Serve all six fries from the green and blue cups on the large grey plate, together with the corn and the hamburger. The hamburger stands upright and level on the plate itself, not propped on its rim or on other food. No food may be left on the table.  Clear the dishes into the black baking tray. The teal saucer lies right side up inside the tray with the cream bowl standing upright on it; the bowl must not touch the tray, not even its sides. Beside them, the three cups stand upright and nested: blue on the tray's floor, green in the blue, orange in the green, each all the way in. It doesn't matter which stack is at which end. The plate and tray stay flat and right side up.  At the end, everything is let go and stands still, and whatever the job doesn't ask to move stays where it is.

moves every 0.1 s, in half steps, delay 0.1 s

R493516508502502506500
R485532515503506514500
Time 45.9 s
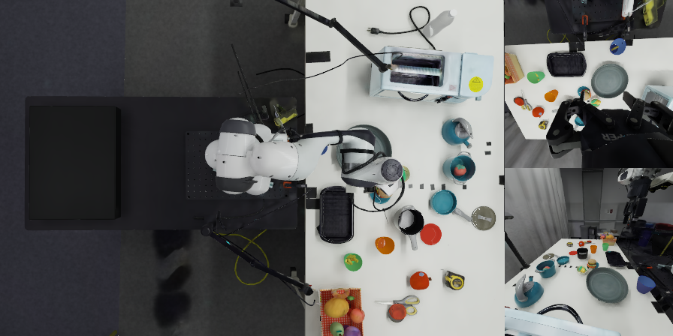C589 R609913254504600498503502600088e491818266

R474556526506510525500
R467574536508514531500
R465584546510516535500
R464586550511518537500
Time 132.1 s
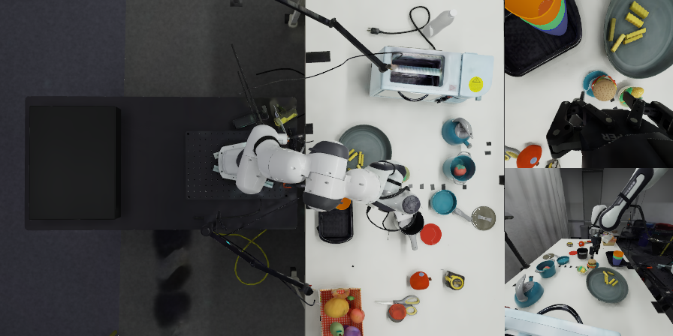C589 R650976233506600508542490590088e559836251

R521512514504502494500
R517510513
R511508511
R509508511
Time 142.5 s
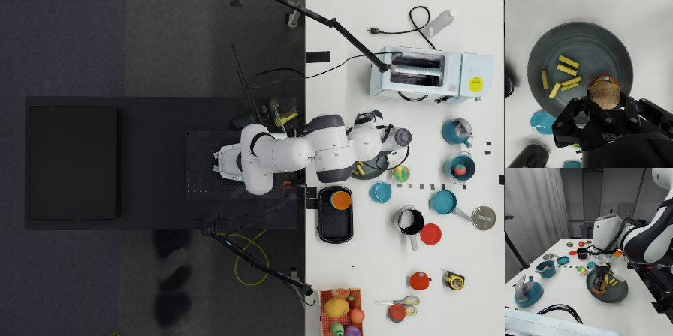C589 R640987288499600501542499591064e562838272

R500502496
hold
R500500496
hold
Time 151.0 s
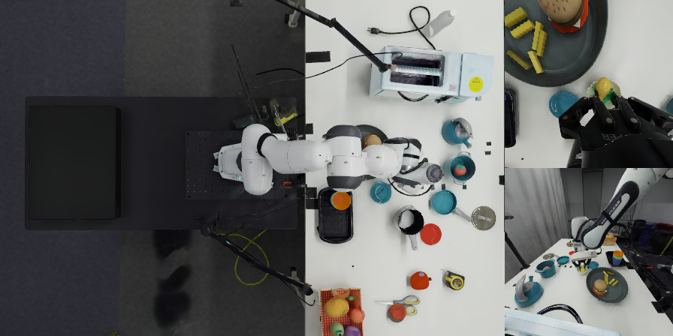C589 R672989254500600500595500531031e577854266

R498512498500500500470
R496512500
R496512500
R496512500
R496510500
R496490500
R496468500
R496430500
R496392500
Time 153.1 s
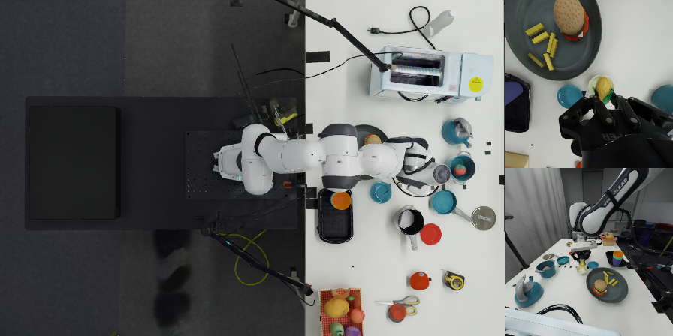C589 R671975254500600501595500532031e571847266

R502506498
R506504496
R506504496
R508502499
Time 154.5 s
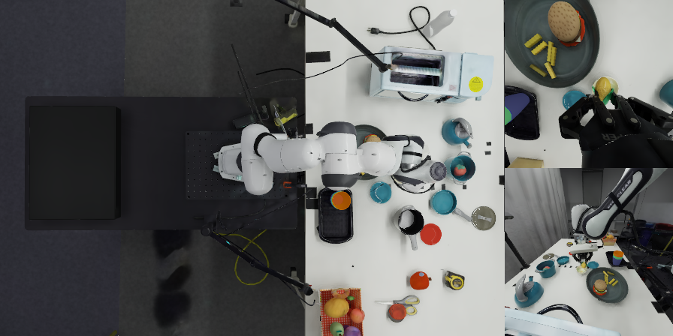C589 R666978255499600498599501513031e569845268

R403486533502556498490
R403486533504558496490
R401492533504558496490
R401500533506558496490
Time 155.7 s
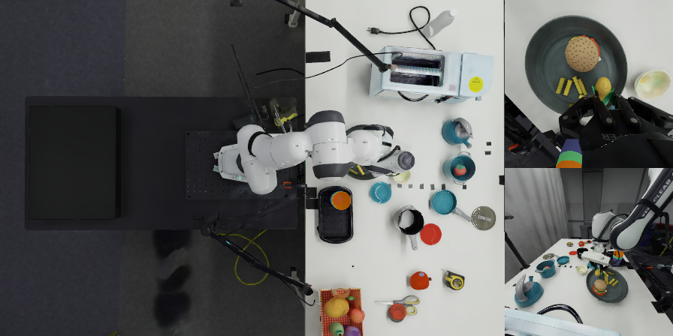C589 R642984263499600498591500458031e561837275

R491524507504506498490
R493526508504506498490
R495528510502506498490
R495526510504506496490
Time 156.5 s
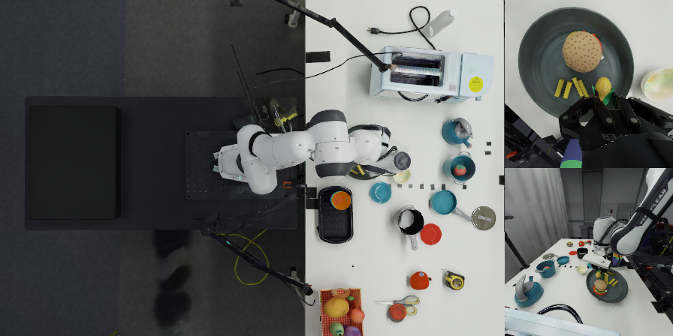C589 R641989263499600498590500456031e563839275

R497506510
R497506510
R497504508
R498504504
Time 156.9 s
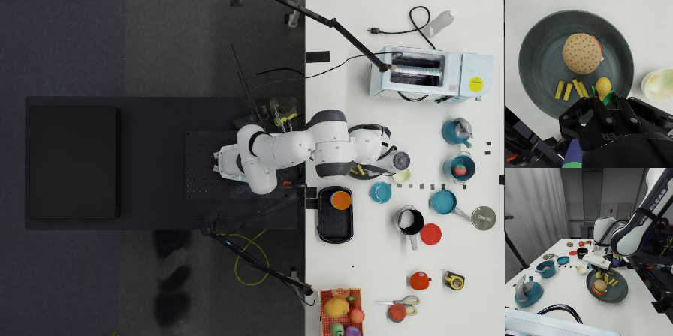C589 R640989264500600499589500454031e563839276

hold
hold
hold
hold
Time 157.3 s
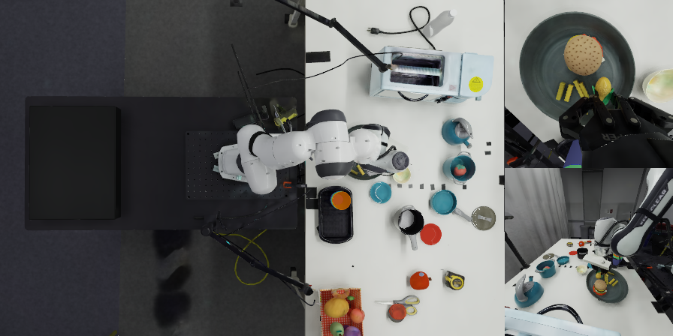C589 R640989265500600500589499454031e563839276

R500500498500498502520
R500500498500500502520
R500500498500500502520
R500500498500500502512
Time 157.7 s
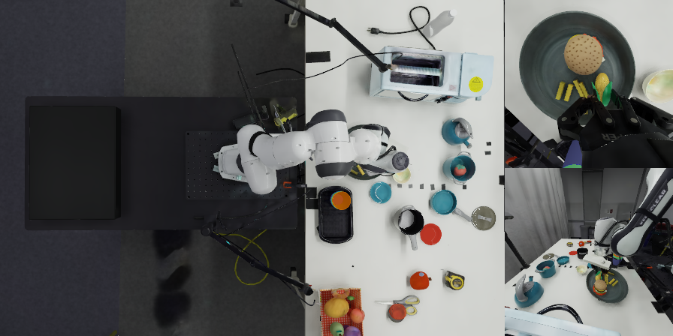C589 R640990264500600500589499455047e563839276

hold
hold
hold
hold
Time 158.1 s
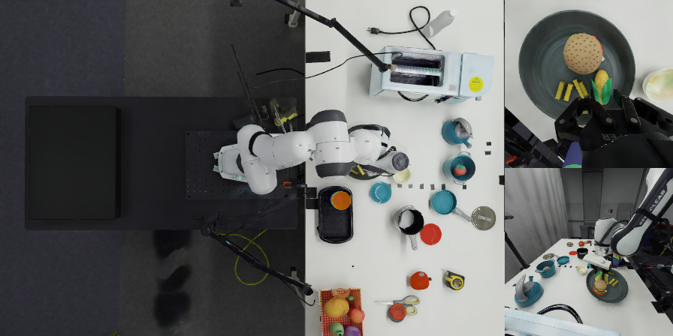C589 R640990264500600500589500454051e563839275

hold
hold
hold
hold
R502466498
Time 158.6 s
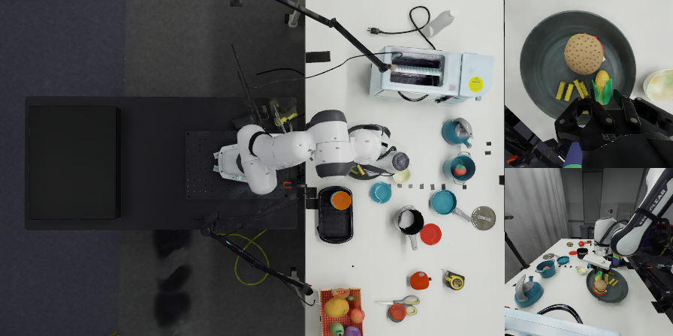C589 R640990264500600500589500455051e563838275

R502432496500498498500
R503396486502490494500
R500366476503484490500
R495368462507472484500
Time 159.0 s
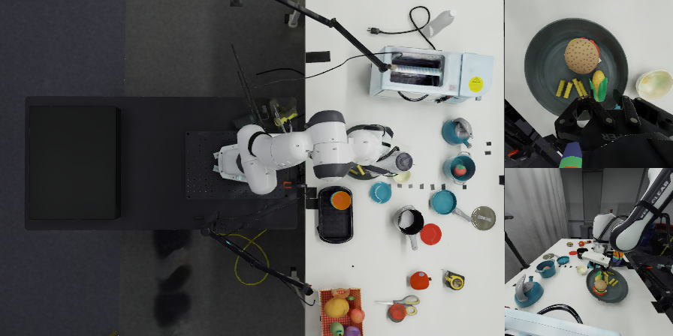C589 R643981263502600500591499458051e559835273

R488382449509462481500
R480416440512454477500
R478442442514452477500
R484466449516452475500
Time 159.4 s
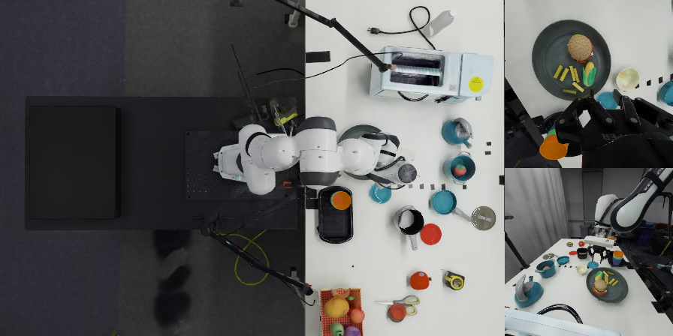C589 R645966254510599507597492478051e550829267

R491482451514452473500
R495492452514452471500
R498498450512452469500
R500500446512452469480
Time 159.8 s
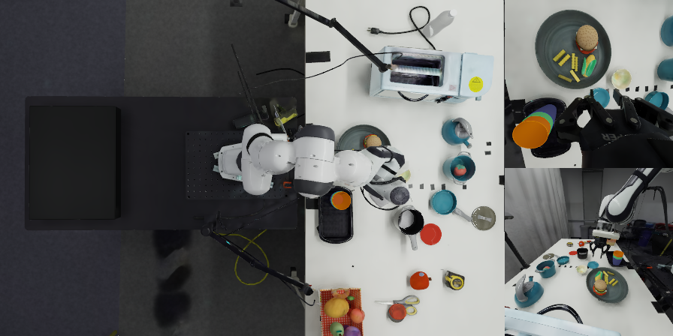C589 R645964246519596519598481502051e548827261

R502504444510452471480
R506508446512452473483
R512510447512452473493
R518514447514452473500
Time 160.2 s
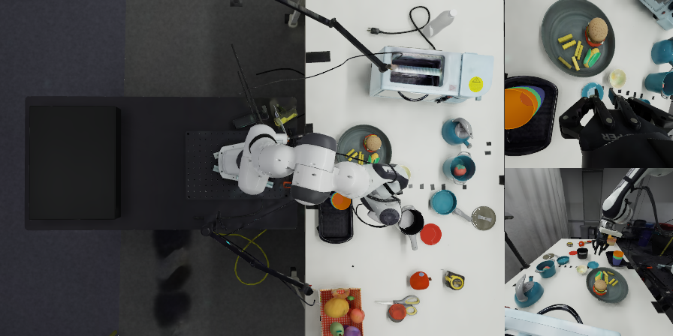C589 R645964237526592530591466525031e548828255

R522518447514454473500
R522524449514454473500
R524530452514454473500
R523536458514454473500
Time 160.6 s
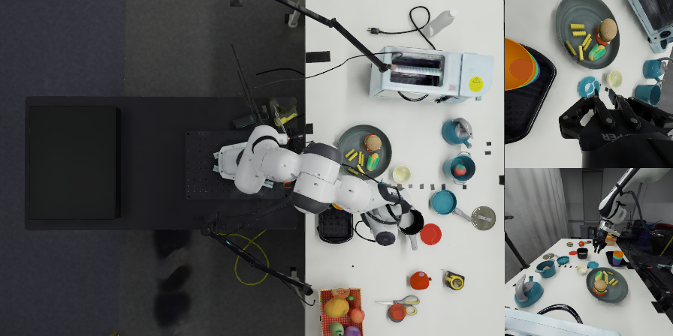C589 R646965229527586543577453544031e552832247

R523542460514454473500
R523550464514454473500
R525556466514454473500
R522564470514454473500
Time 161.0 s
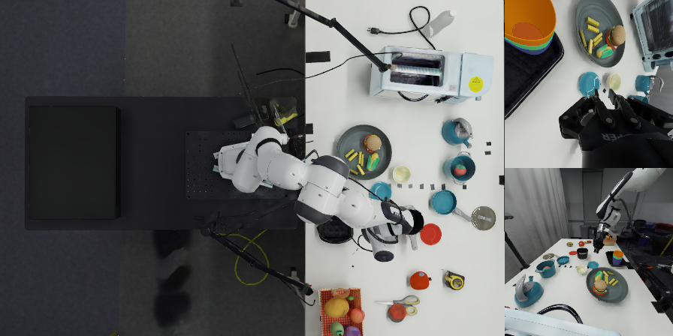C589 R647970223526579556557441557031e557839238

R520572473514452473500
R518578477512452475500
R513580481510456479500
R513572485507464482500
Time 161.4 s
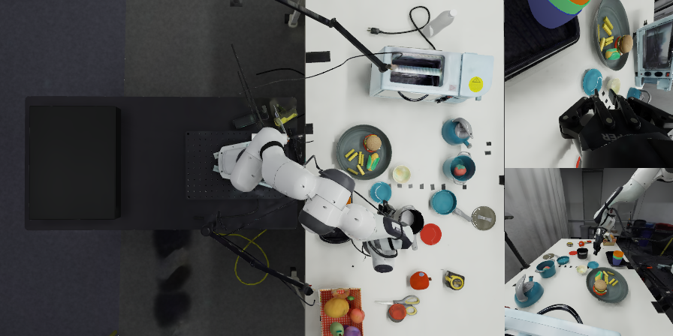C589 R648978220522571567534430563031e562850229

R511562491505472486500
R509552493503476490500
R506544496503480492500
R506538496500484494500
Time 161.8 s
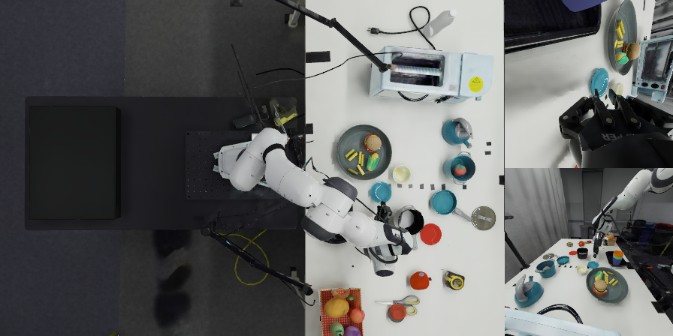C589 R649985220518567572521426564031e566859224

R504536496500486496500
R502534496500488496500
R500534498500488496500
R498532498502488496500
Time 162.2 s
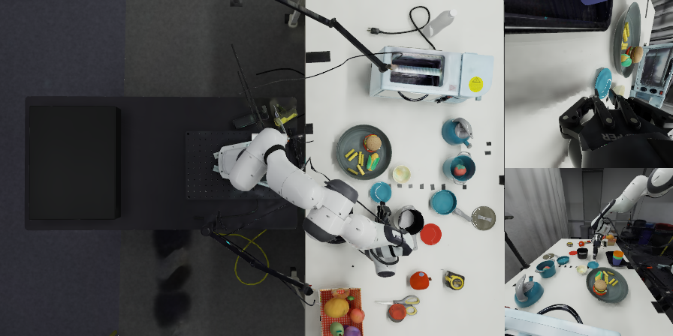C589 R649989219516566574514425564031e567863222

R498526498500492498500
R498522498
R498516498
R498512500
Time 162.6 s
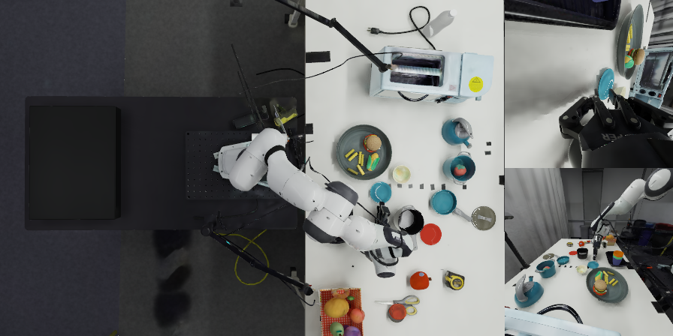C589 R650990219515565575511424564031e568866221

R498512500
R496512502
R496512502
R498510500
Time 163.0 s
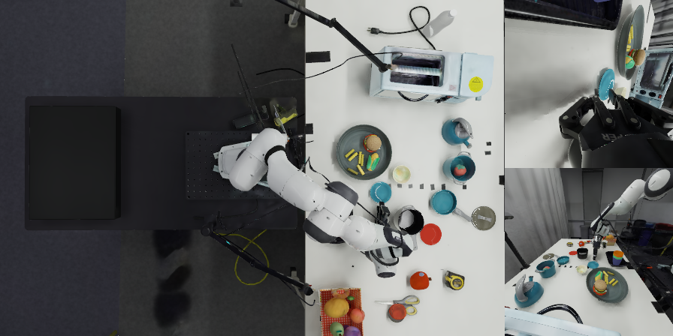C589 R649991219514565575511424564031e568866221

R500506500
R502504498
hold
hold
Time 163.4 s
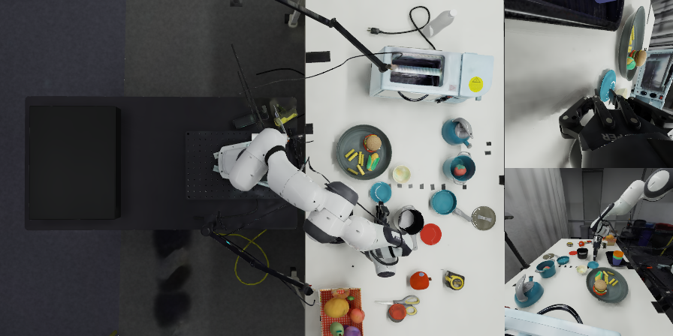C589 R649992219513565575511424564031e568867221

hold
R502504502
R502506504
R502512506
R503516510
R503516516
R505512520
R504510526
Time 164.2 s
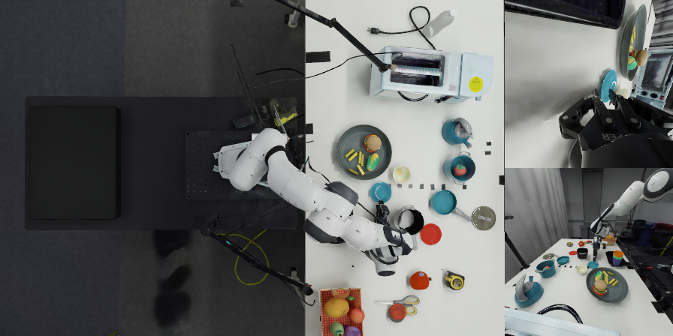C589 R650993221513565575510424564031e569867221

R504510530
R500510528
R498510524
R495510520
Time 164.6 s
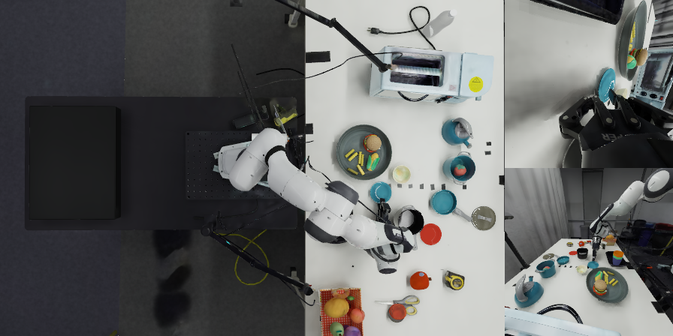C589 R651993223513565575510424564031e569868221

R493510516
R491510513498502504470
R491510511498502504470
R491510511498502504473
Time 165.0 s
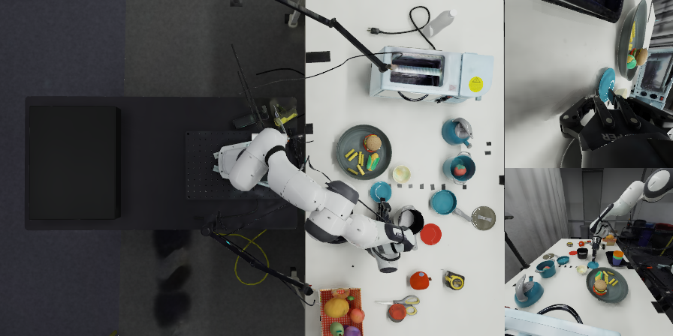C589 R651993224513565575510424564018e569868222

R493504510498502502482
R496498504500502502492
R496496500500502500495
R496498498500502500495
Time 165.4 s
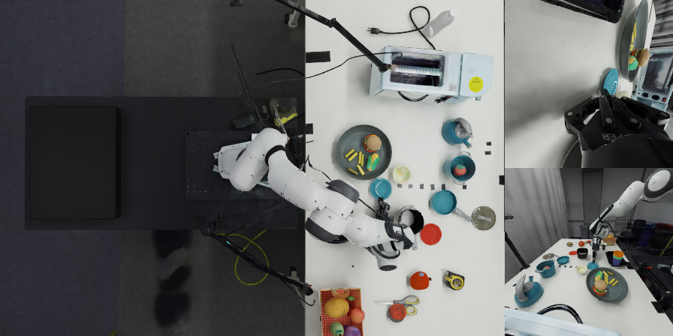C589 R651994225512565575511424564006e570868222

R496496498498502500495
R496496498
R498496498
hold
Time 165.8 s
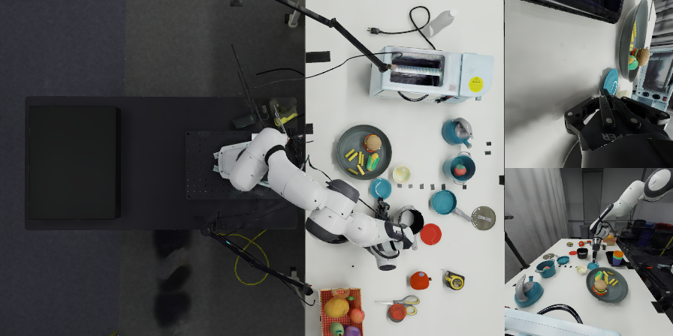C589 R650994225513566574512425565006e570867223

hold
R500478500
R500456500
R502420500
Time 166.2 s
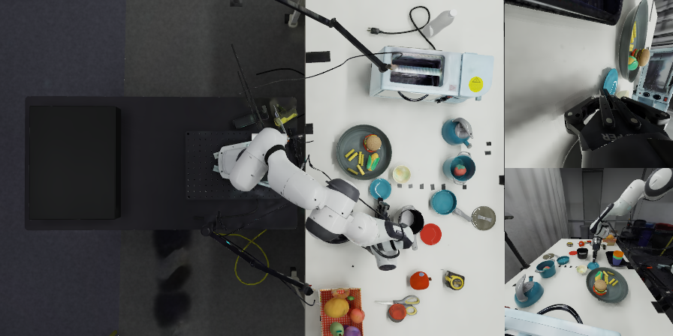C589 R650993225513566574512425565005e569864223

R502388502
R500402504
R493428508
R489462509506498502497
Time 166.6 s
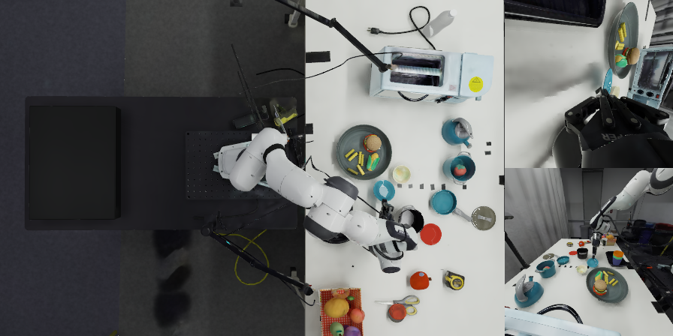C589 R652981224515567572511426567004e566859225

R487484509506498504497
R491494509508498505497
R493492508506498502497
R500492504
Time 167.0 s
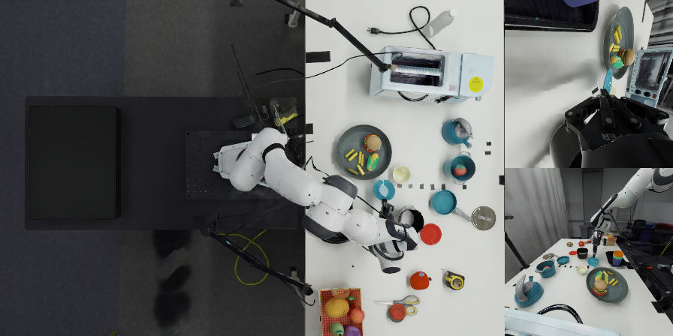C589 R650980225514567573512425566004e565856226

R502492500
R502494498
R504494496
R504496494
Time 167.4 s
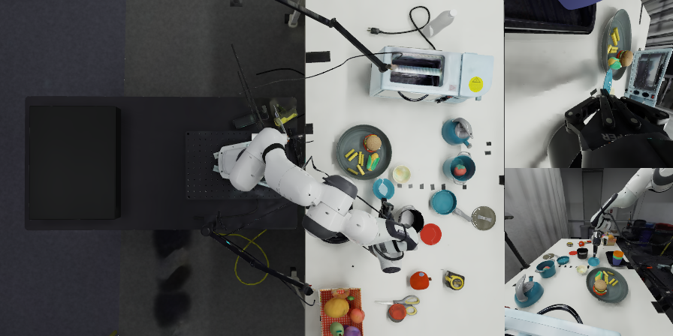C589 R650980226513566574512425565004e565856226

R504496494
R504498496
hold
hold
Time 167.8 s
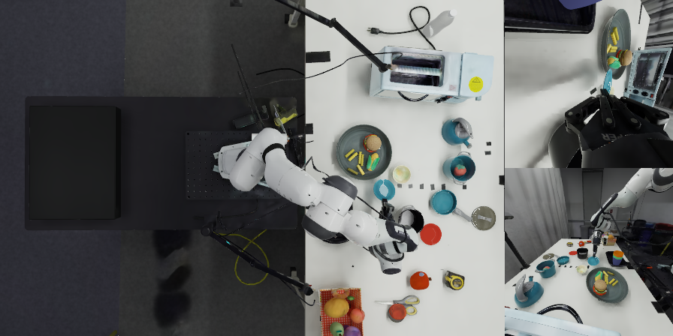C589 R650979225514566574512425565004e565856226

R500504502
R500504502
R500504500
R500504500
R500504500
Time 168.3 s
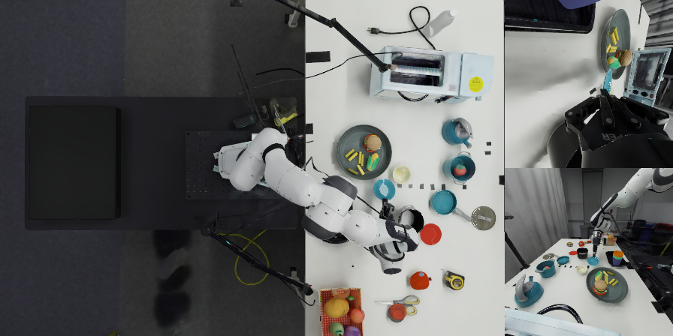C589 R650979225513566574511425565004e565856226

R500504500
R500504500
R500488500500490500497
R500472500500482500497
R500442500500466500497
R502420498498456498497
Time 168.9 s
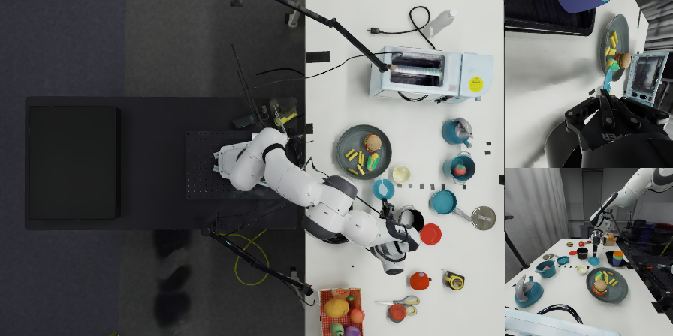C589 R649976225507566575507425565004e565856226

R504408496498450498497
R504406496498446496497
R502412496496444496497
R500422496496442494497
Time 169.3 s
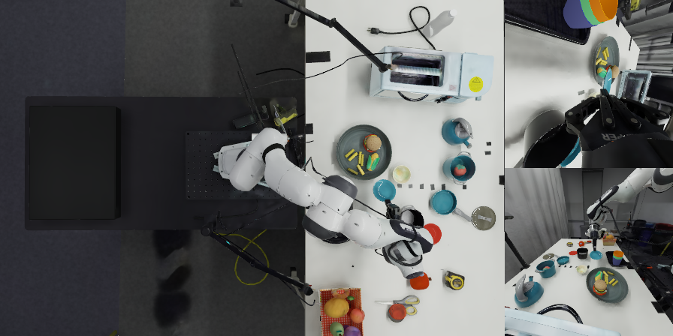C589 R648961225489566574490425566004e566857226

R498436496498440494497
R496446496498438494497
R494458494500438494497
R493466491500438494497
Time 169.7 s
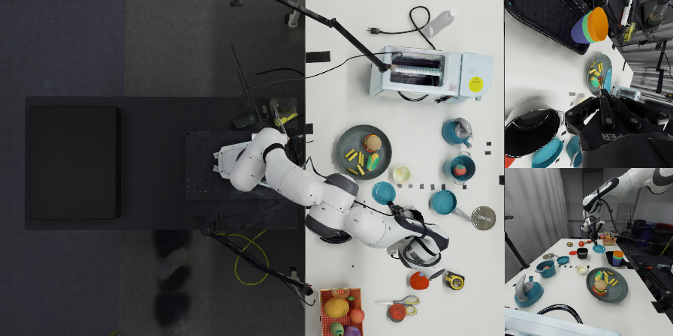C589 R645950223469568567472427562004e568859227

R489474491500438494497
R487478489500438494497
R483484489502438494497
R481488489502436494497
